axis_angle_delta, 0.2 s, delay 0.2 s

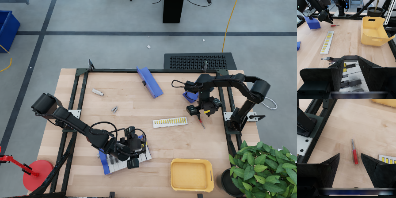R 50 -297 37, -50 -15 -85, -30 95 1, 54. L -140 39 116, 12 -76 -64, -99 -15 0, 34. Camera -293 -2 1013, 42 2 -91, 1 -100 -2

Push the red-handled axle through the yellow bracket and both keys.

right position: 0.0 0.0 0.0; gripper: 5.5
left position: -0.5 0.5 -1.4; rotation: 0.01 0.03 1.00 7.1; gripper: 2.3
